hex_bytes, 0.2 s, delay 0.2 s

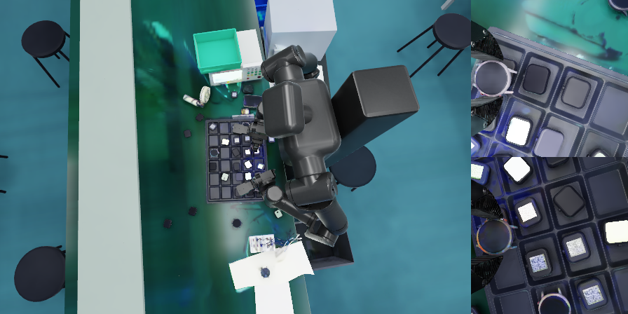R 122 1420 427, 1 100 0, 22 0 98, 47. L 134 1423 198, -1 100 -1, -40 1 92, 45. Camera 1483, 1 97 24, 100 -1 0

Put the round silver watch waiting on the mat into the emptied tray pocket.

9E983481A8087F7AE9A765D196E81B8118258B1A0C
